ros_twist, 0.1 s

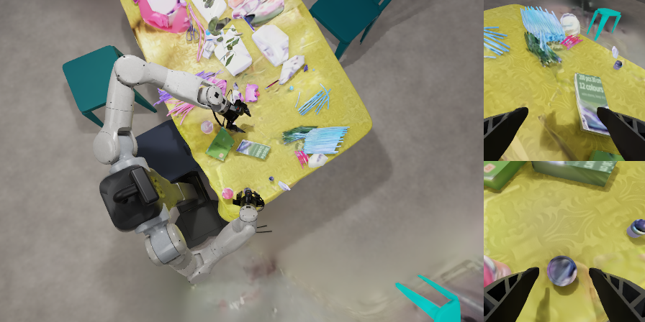R 352 -196 51, 26 43 -87, 86 -50 0, 61. L 507 105 158, 40 -57 -72, -75 -65 9, 82. Camera 324 -162 1429, 6 9 -99, 87 -49 1

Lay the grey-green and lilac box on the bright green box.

right_twist: {linear: {x: 0.000, y: 0.000, z: 0.000}, angular: {x: 0.00, y: 0.00, z: 0.00}}
right_gripper: {position: 0.062}
left_twist: {linear: {x: -0.017, y: -0.152, z: -0.126}, angular: {x: 0.27, y: 0.19, z: 0.05}}
left_gripper: {position: 0.082}
